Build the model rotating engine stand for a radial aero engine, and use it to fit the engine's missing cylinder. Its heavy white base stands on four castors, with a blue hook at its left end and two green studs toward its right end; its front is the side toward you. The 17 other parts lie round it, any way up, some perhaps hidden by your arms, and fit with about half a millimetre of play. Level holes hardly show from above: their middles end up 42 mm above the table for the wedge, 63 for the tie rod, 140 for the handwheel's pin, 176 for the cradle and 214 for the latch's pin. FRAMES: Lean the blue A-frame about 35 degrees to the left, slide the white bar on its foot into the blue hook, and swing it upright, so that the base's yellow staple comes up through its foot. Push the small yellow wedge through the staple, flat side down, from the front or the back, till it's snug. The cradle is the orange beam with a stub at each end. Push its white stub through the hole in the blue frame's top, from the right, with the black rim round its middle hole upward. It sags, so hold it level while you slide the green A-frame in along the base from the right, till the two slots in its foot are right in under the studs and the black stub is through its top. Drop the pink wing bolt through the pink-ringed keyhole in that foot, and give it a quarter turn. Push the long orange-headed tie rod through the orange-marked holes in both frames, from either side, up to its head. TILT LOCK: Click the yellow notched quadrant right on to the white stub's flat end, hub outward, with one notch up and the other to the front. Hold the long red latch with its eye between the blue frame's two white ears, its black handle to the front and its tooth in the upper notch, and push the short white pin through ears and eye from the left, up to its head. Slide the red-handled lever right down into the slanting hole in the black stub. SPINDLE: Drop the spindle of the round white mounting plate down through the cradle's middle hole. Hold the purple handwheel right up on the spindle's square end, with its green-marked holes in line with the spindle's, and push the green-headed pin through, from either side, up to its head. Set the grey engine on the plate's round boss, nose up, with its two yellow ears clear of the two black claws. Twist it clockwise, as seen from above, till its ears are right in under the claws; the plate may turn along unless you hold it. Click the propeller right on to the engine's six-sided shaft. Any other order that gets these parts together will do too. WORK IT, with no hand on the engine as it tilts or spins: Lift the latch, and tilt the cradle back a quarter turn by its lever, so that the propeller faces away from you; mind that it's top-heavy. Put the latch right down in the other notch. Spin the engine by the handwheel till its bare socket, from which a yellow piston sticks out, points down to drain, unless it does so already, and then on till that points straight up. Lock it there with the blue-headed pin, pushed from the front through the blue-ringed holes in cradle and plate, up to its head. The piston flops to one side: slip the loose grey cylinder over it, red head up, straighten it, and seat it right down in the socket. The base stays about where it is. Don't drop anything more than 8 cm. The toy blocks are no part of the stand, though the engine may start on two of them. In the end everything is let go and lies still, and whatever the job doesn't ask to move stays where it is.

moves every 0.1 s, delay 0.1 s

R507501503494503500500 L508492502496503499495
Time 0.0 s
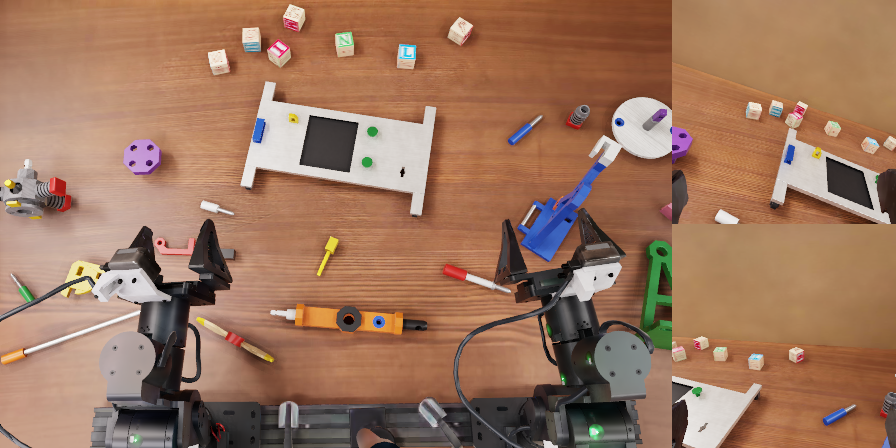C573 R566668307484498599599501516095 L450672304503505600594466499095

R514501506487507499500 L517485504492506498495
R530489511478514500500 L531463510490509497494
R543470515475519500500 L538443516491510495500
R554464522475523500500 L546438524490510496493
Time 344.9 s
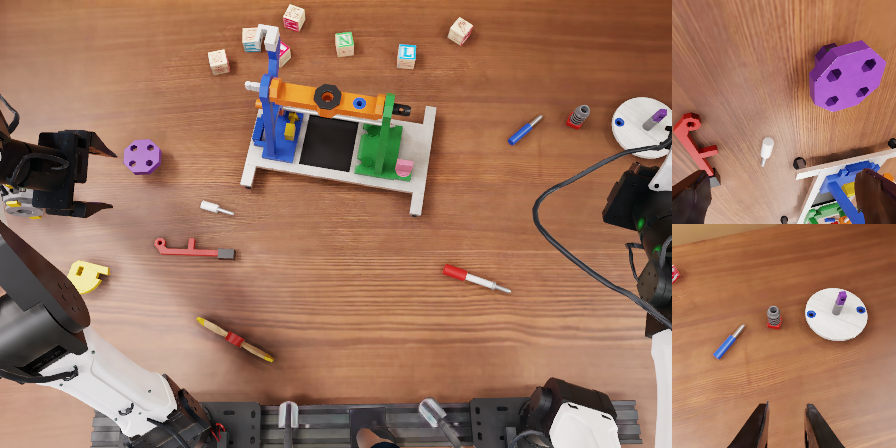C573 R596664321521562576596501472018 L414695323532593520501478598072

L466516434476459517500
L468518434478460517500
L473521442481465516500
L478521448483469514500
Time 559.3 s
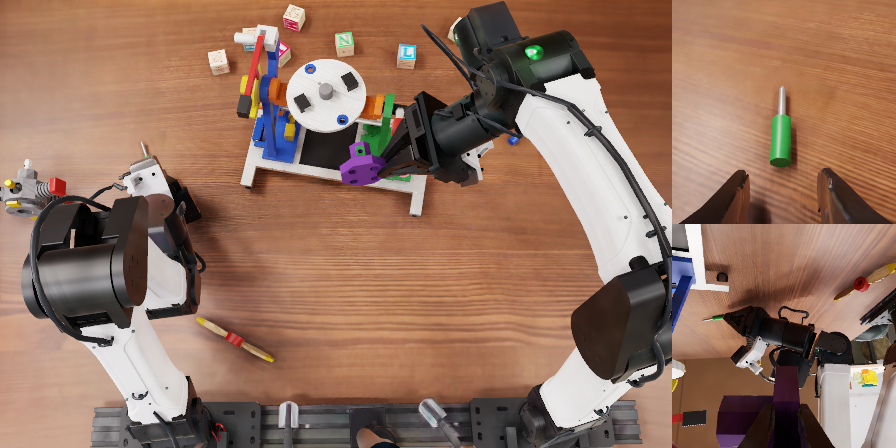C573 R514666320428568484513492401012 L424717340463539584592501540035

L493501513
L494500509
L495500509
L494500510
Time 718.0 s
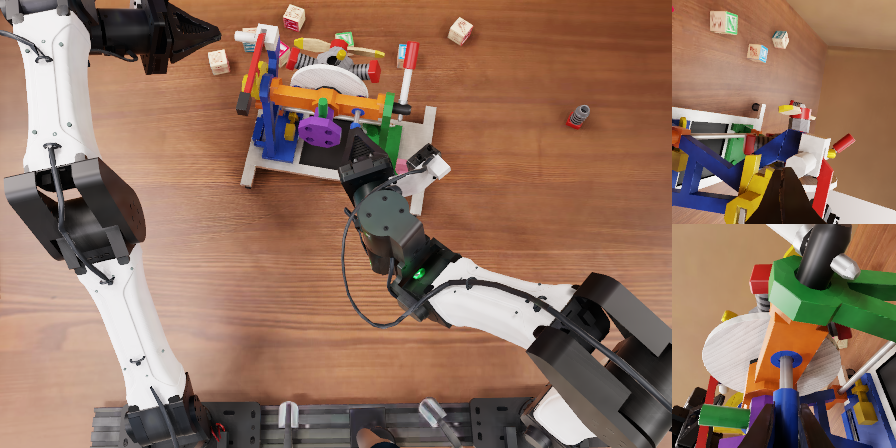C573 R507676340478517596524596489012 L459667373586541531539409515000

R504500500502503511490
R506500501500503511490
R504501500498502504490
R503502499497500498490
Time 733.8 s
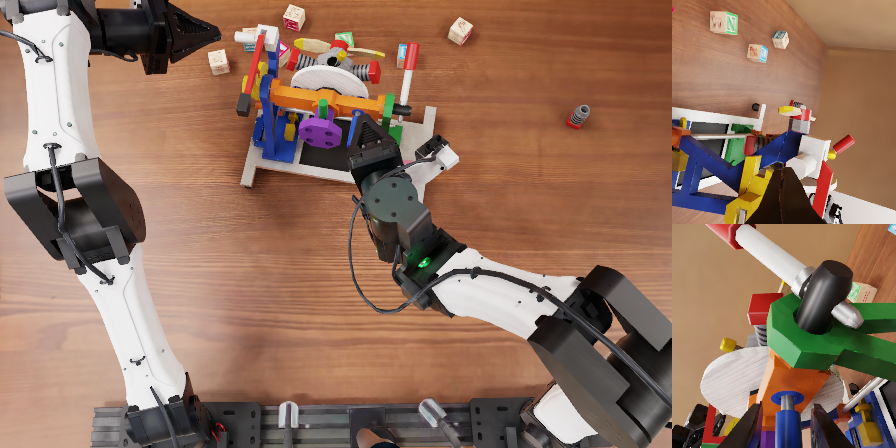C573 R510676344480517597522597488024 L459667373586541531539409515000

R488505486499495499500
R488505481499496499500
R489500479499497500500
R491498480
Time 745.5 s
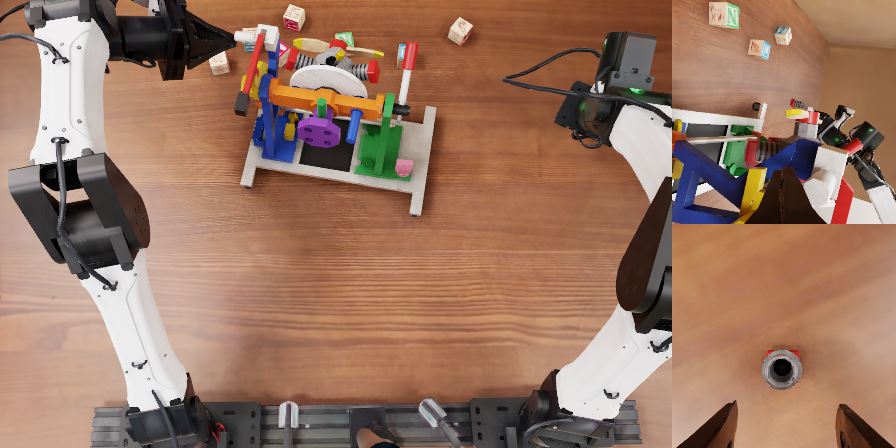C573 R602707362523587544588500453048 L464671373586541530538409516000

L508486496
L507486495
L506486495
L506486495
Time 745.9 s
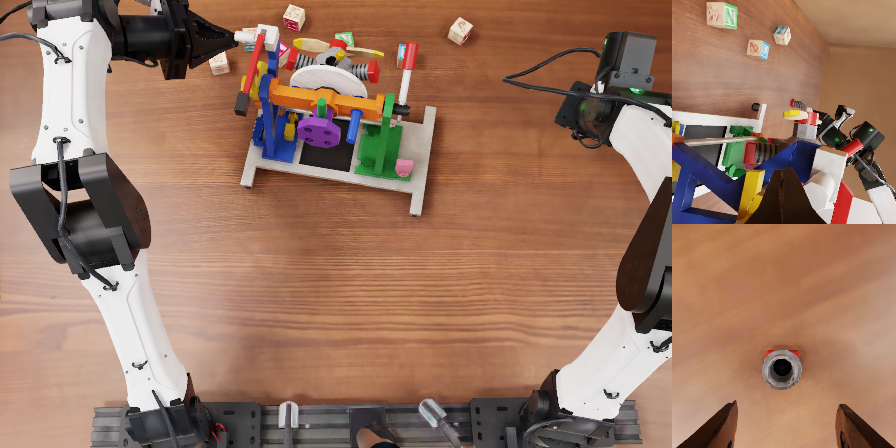C573 R602707362523587544588500453048 L465671373586541530538409516000

L506486495
L505488497
L504491498
L503492498
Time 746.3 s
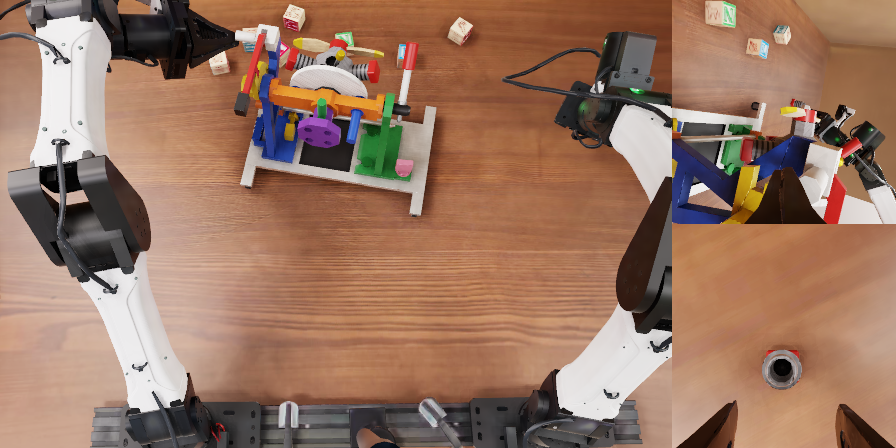C573 R602707362523587544588500453048 L465670373586542530539409516000

L503492498
L503493499
L503493499
L503493499
L503493499
L503493499
L502494499
L502494499
L502494499
L502494499
L502494499
L502494499
L502494499
L502495499
L502495500
L502495500
L502495500
L502495500
L502495500
L502495500
L502495500
L502495500
L501495500
L501495500
L497496500
L494496501
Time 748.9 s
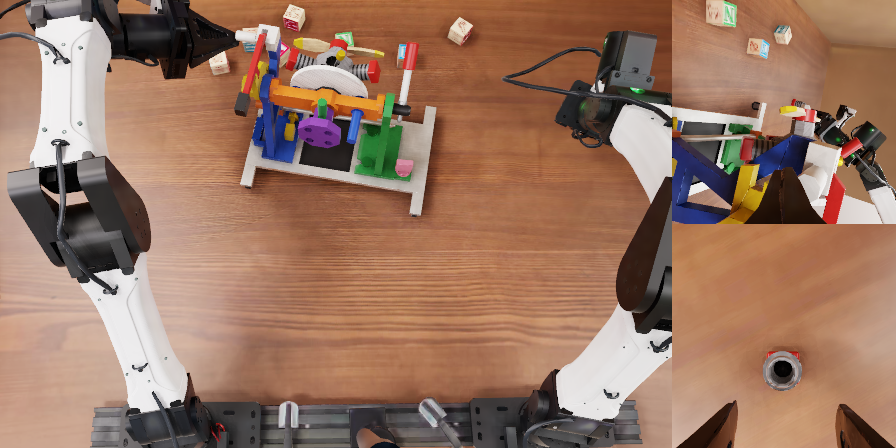C573 R602707362523587544588500453048 L465670372585543530540410517000

L491497502
L493499505503501499500
L488520506498499503500
L477546509492496509500
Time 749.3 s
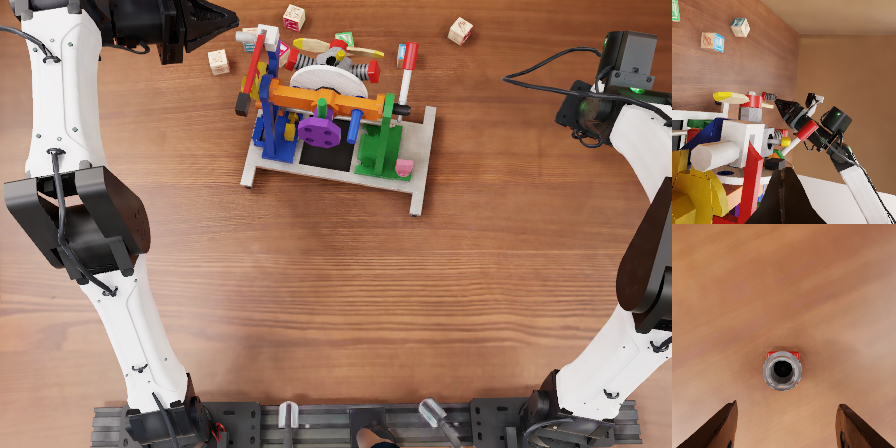C573 R602707362523587544588500453048 L469654370591529529529404505000

L473558512490494512500
L472564515490493513500
L472571516488493513500
L472572516487492514500
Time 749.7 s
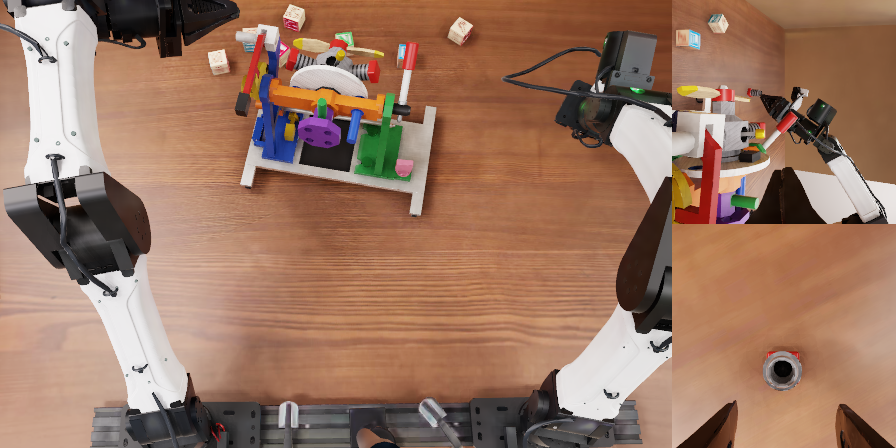C573 R602707362523587544588500453048 L469650369592527528528404502000

L473572516487492514500
L473572516486492514500
L474570514486493513500
L476562513488493514500
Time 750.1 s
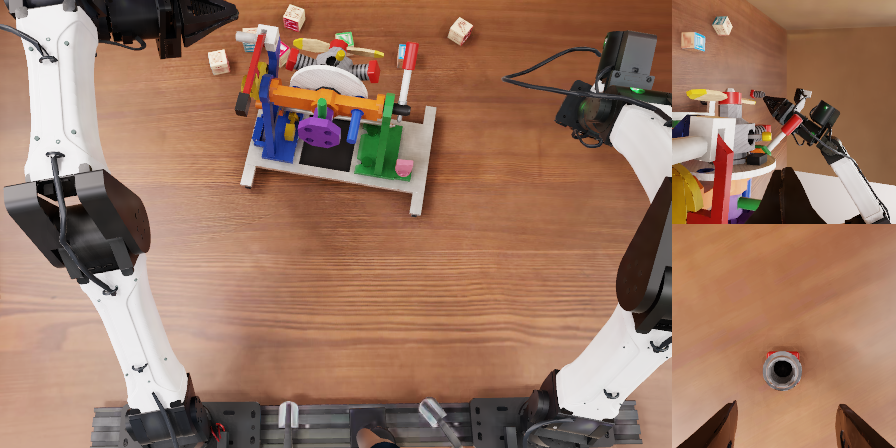C573 R602707362523587544588500453048 L467655371591529529529404505000

L482547510491493513500
L489530506494495512500
L493519504496496511500
L493513503496496510500
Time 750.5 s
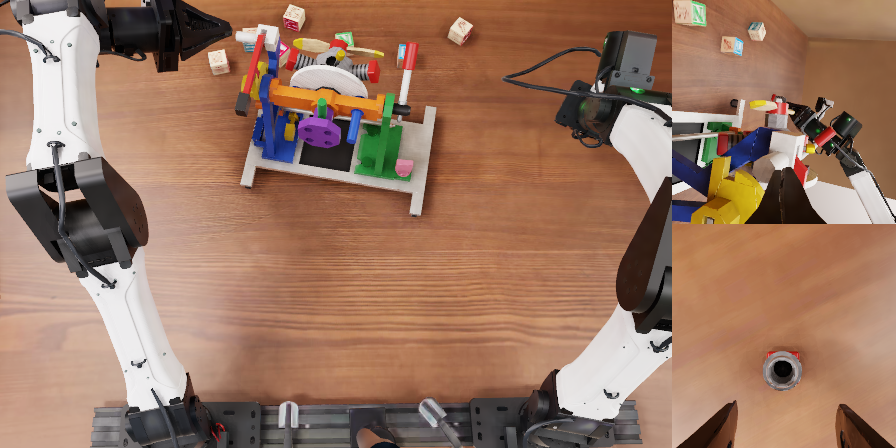C573 R602707362523587544588500453048 L464664373589534529532406511000

L494513503496496509500
L494512503497497509500
L495511502497497508500
L496509502498498507500
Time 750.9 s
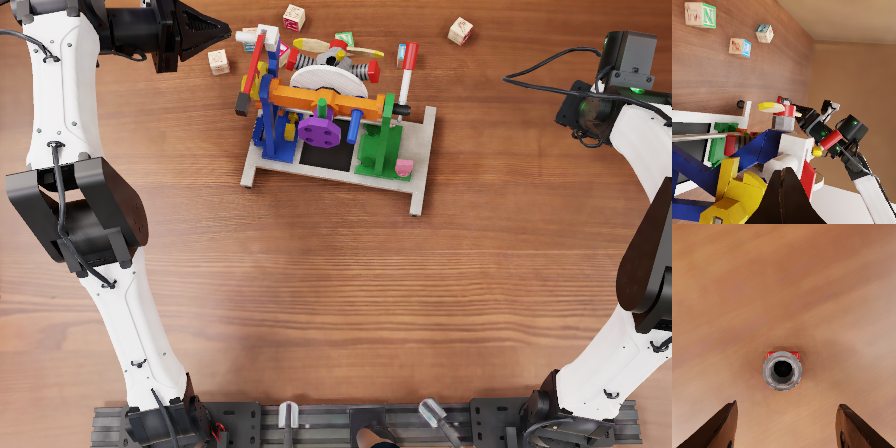C573 R602707362523587544588500453048 L463666373588538530535407513000

L497506502499498505500
L498503502500499503500
hold
hold
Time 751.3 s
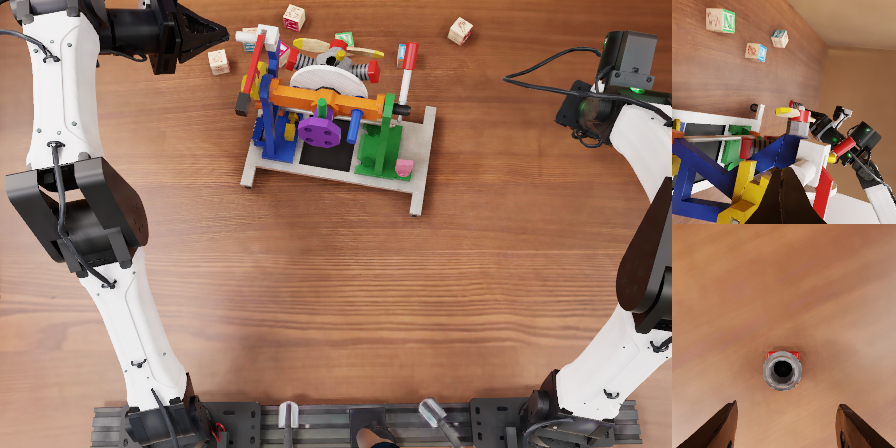C573 R602707362523587544588500453048 L462668373585542531539409515000

hold
L501498500
L501498500
L501498500
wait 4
R501509504500499501500
R502516508
R503519509
R503524508
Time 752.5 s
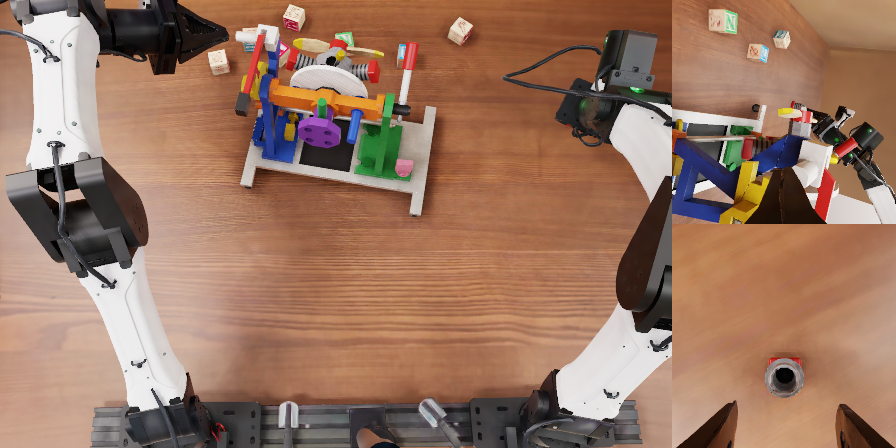C573 R602707364524586546588501453048 L462668373585542531539409515000

R503525506498498501500
R503523506
R503520505
R503517503498498501500
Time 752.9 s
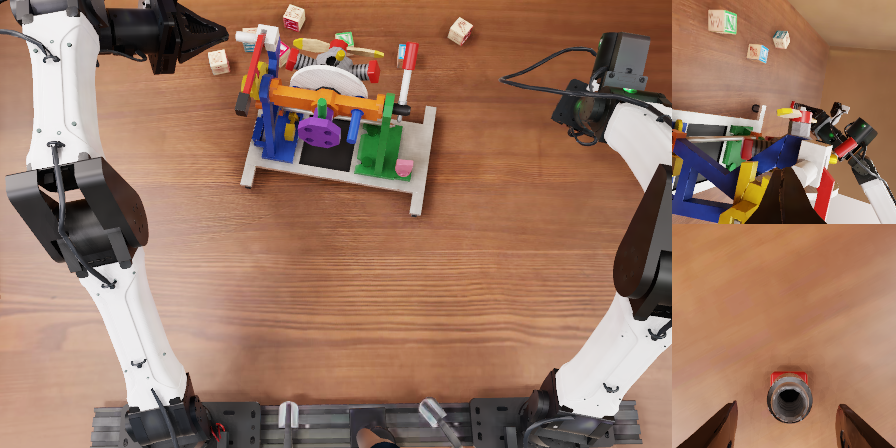C573 R603712366524586546588501453048 L462668373585542531539409515000

R503517503498498501500
R504518504
R504520505
R504519503498498501500
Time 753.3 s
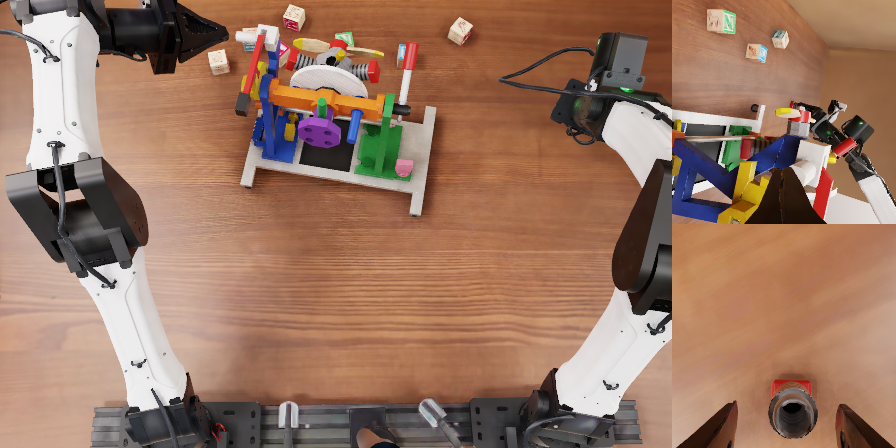C573 R603713367523586546588501453048 L462668373585542531539409515000

R503516501
R503513501
R503513500
R503513500
R503513500
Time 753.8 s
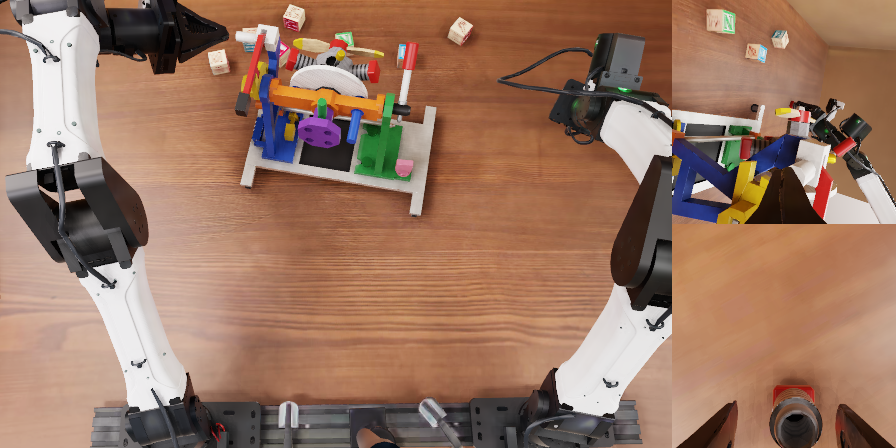C573 R603715368523586546589501454048 L462668373585542531539409515000

R501511499
R502506499
R503502500
R503501500
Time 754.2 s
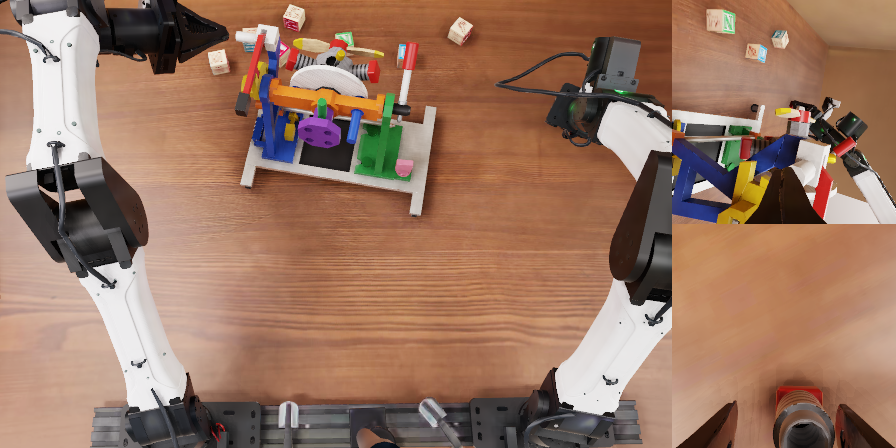C573 R603717368522587545590501456048 L462668373585542531539409515000

R502501499
hold
hold
hold
R500500500500500500463
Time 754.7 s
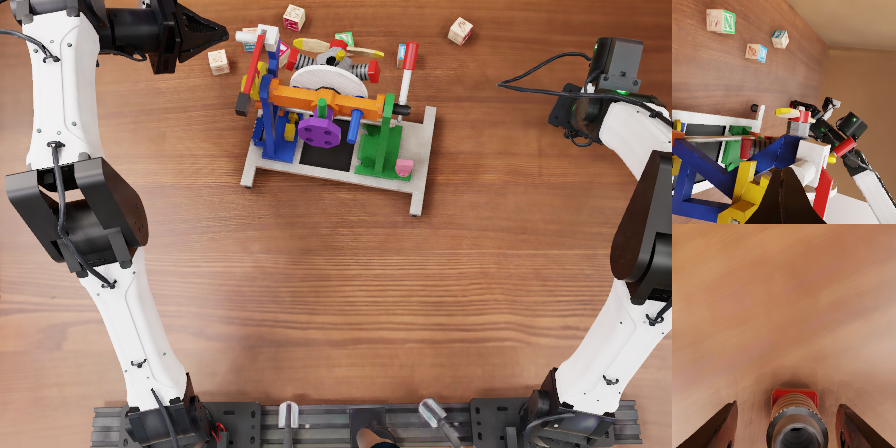C573 R603717368522587545590501456048 L462668373585542531539409515000

R500500500500500500463
R500500500500500500483
R500500500500500500489
R500500500500500500489
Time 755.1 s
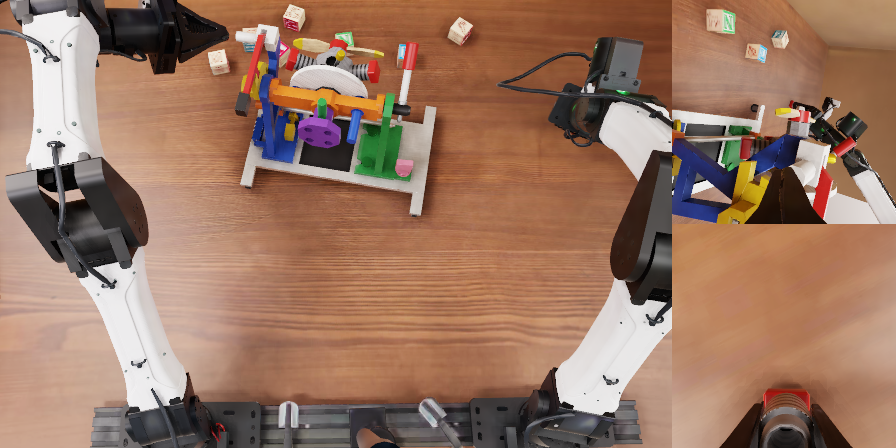C573 R603717367521587544590500456022 L462668373585542531539409515000

R500500500500500500489
R500490499
R500479499
R500473499
R500467502
R500469503503500500490
R501471504504500499490
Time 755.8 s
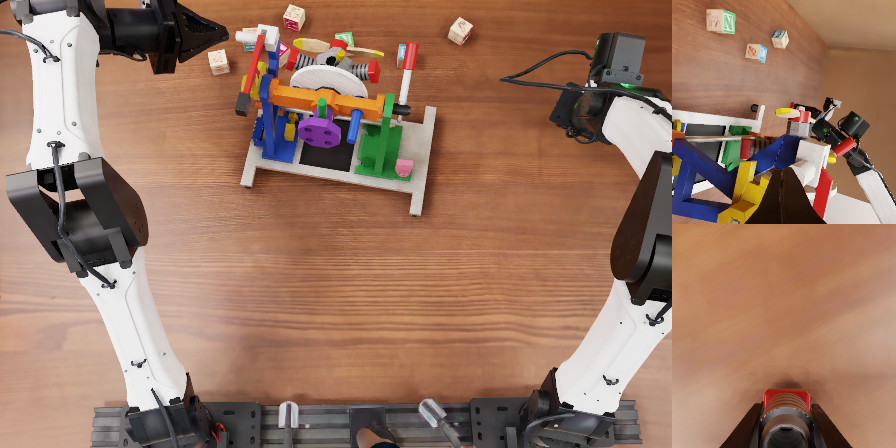C573 R603715366521589541590500456022 L462668373585542531539409515000

R501475504504500499490
R500478502504500499490
R500479502504500499490
R500479502504500499490
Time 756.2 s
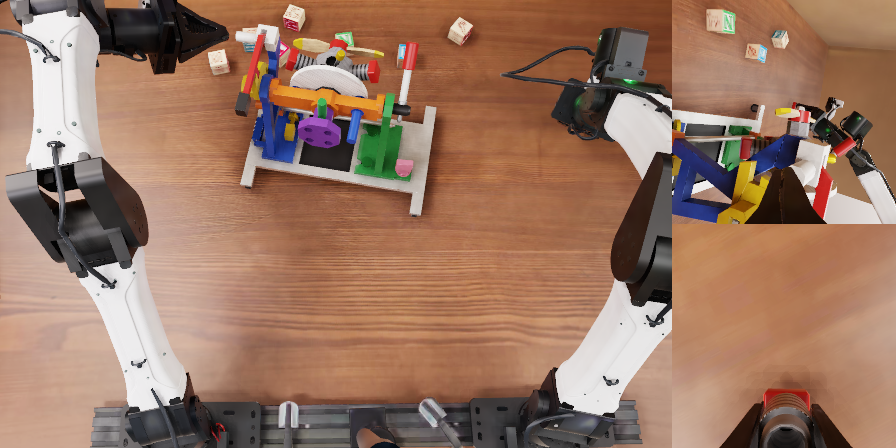C573 R603714367521588542590500456022 L462668373585542531539409515000

R500482502503500499490
R500490501
R500497500
hold
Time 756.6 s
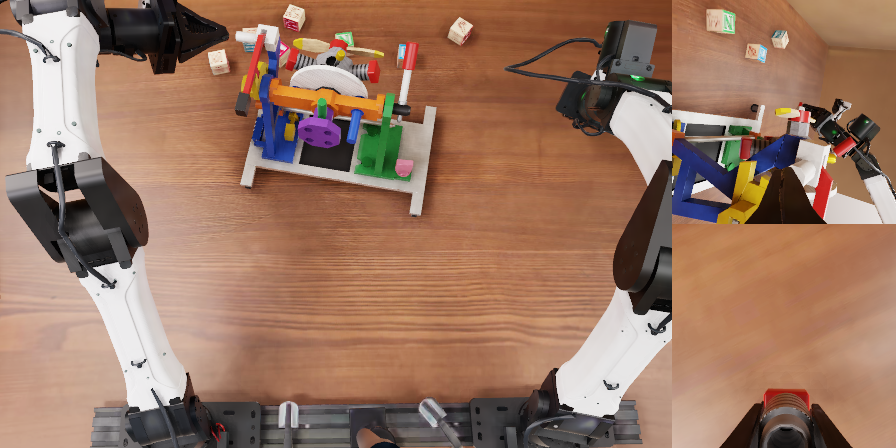C573 R603709368521587544590501456022 L462668373585542531539409515000

hold
R492489497501500501490 L495493494495499500514
R485477494503499501490 L491486489491497500510
R470459486507499503490 L498479479484494501514
R454451478510498505490 L505483470476491501507
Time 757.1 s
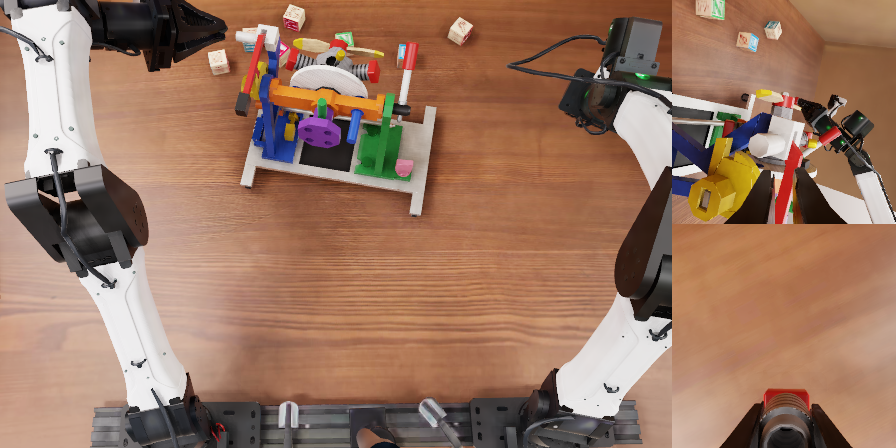C573 R602701366522585548590502456022 L463660369586542529538410520013

R437456469512496509490 L513480457468487503513
R431464466513496512490 L518469446466485504510
R429475463513495515490 L523473439464483505514
R427482462513495517490 L524485437462481505510
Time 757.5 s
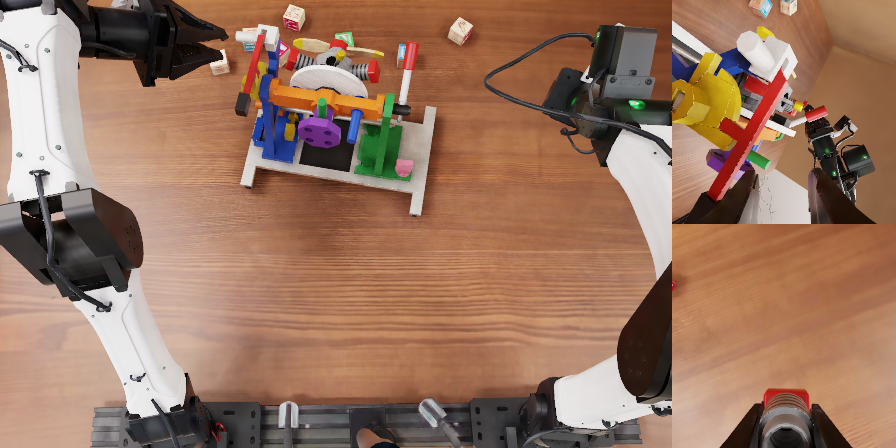C573 R582682356512576564592516464022 L467650354582551525534421550031

R425490461513494520490 L519505435459479505512
R424495460513492523490 L514518435459477506508
R424502461511491526490 L509530438461477507500
R424507461510489527490 L506536440464477508500
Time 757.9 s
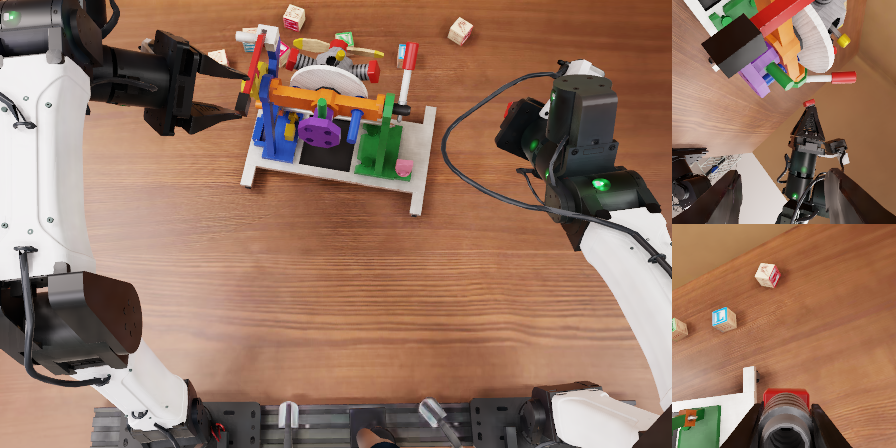C573 R558673344491560579590540480022 L474649332576562519524446580042

R424510463507488529490 L502539450469480508500
R424513462504486530490 L500538458473482507500
R425513463502484531490 L498533471479487506500
R426513462500483531490 L498527478484490506500
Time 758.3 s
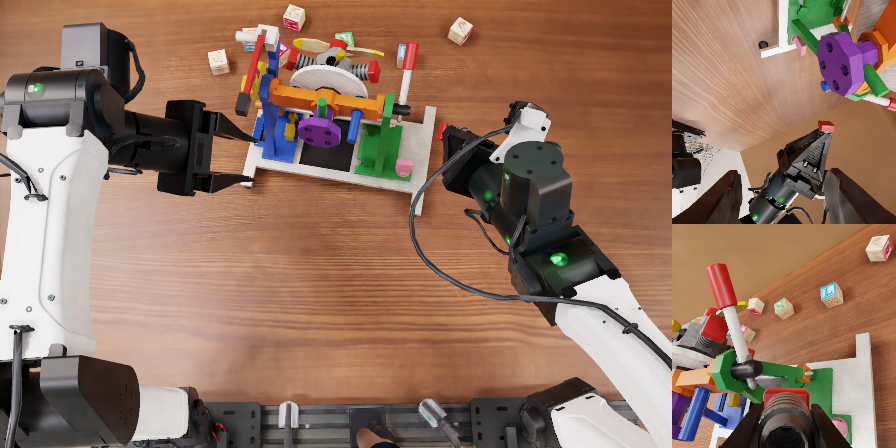C573 R533669334462538584575567504022 L476658317571569515511468594042

R427513461496481530490 L498520487489494505500
R427513461494480529490 L498514491492496504500
R428518463491479526490 L498512494494497503500
R429524465489478523490 L498512494495498503500
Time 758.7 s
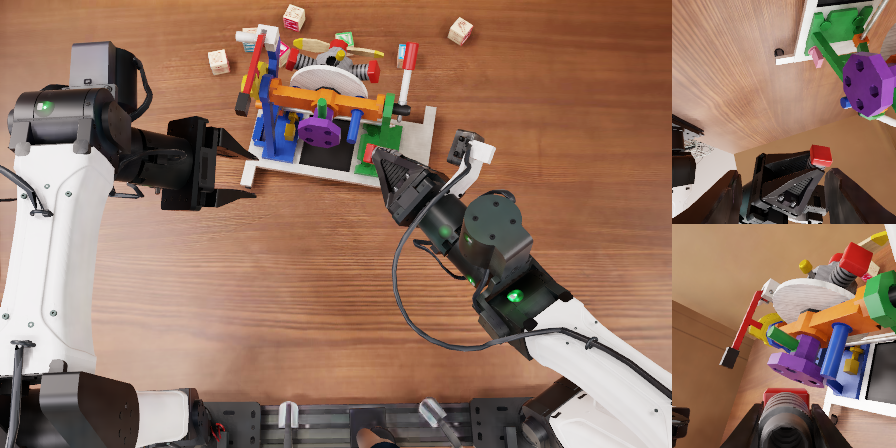C573 R508663323434512575544586525022 L476660316569571514508473596042

R438527473488481517490 L499511494495499503500
R445528479488484513490 L499510494496499503500
R459525489489489508490 L499508496497499503500
R467516496492493505490 L499506497498499502500
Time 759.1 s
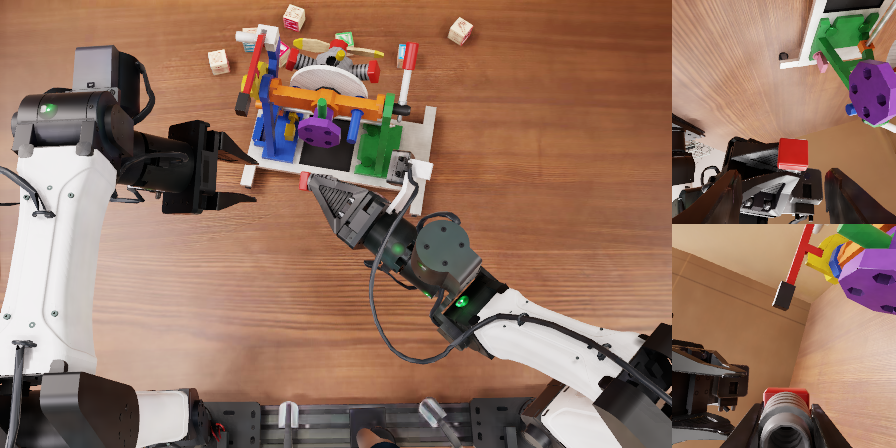C573 R491667317421504562525594525022 L475662314568573513507476597042

R480510499495496503490 L499503499
R487508497496497502490
R492510497496498500490
R492510497497498500490
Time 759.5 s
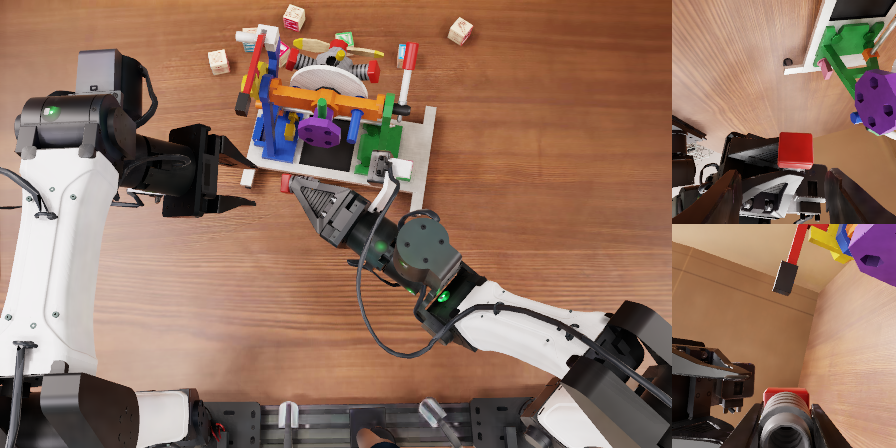C573 R488667317420503560521595523022 L475663314567574513507477597042

R492510497497497500490
R492511496497497499490
R494508497497498500490
R496504497
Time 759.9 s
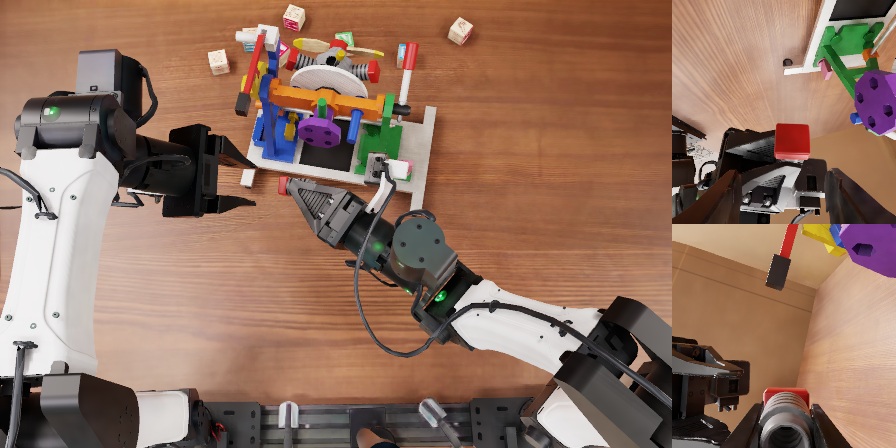C573 R486669317420505559522595522022 L475663314567574513507477597042

R497502499
hold
hold
hold
